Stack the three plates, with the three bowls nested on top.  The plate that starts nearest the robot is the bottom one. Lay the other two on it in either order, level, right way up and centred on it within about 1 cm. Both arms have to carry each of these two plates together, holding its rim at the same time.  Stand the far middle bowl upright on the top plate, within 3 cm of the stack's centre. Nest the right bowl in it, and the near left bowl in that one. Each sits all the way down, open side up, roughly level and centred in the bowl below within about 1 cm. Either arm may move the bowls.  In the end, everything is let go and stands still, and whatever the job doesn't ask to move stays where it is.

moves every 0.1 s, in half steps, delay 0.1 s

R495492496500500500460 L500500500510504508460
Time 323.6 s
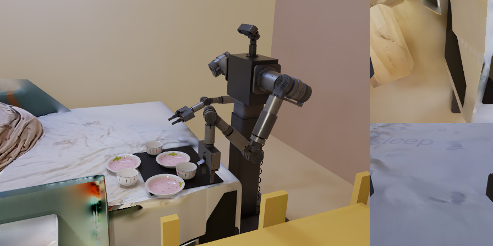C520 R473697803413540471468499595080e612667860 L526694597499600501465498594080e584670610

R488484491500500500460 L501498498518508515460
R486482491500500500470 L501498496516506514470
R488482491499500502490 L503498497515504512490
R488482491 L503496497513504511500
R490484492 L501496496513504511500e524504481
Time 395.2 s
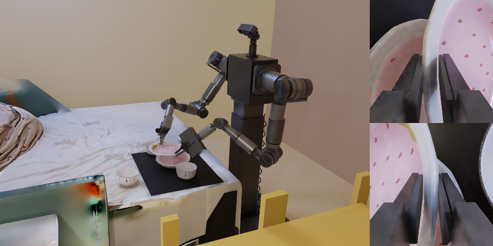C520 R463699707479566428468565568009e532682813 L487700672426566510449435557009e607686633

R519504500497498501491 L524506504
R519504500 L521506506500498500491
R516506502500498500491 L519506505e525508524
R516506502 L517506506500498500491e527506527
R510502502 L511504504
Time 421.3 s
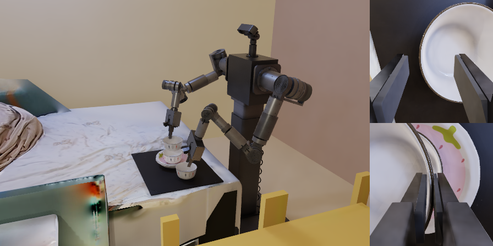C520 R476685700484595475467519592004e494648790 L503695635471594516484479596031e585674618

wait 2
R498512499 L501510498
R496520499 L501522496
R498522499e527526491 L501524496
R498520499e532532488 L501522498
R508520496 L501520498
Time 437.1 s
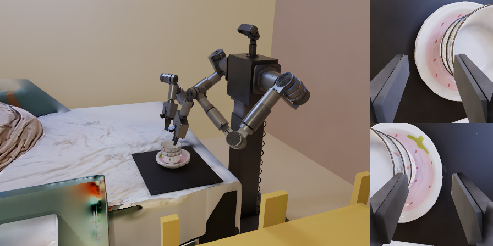C520 R471677713484595474467519592030e503657788 L484677663471594517484478596030e558650613

hold
hold
hold
hold
hold
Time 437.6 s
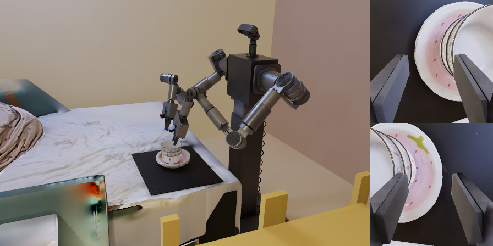C520 R471677713484595474467519592030e503657788 L484677663471594517484478596030e558650613

hold
hold
hold
hold
hold
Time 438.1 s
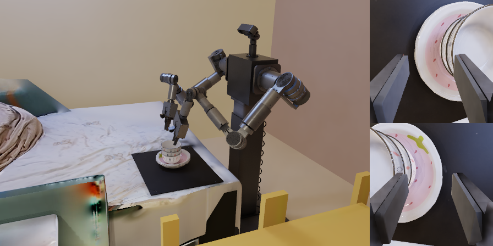C520 R471677713484595474467519592030e503657788 L484677663471594517484478596030e558650613

done
